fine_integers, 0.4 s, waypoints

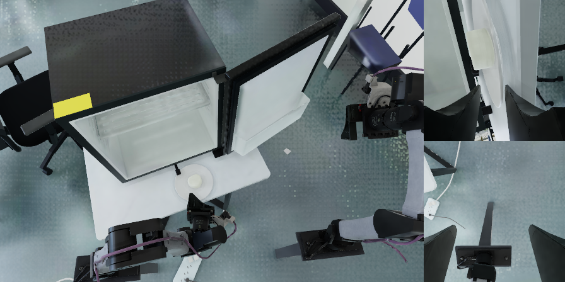R 278 -446 312, 48 0 -88, -2 -100 -1, 87. L 206 90 21, 95 -12 -29, -29 4 -96, 29. Camera -46 41 965, 46 -5 -88, -10 -99 0
27768,-44649,31181,-30354,288,-7793,8700,20605,8963,2130,-13483,15315,-11307,2889

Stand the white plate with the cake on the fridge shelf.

27776,-44652,31196,-30351,287,-7807,8700,21399,8416,1717,-13425,15801,-11170,2792
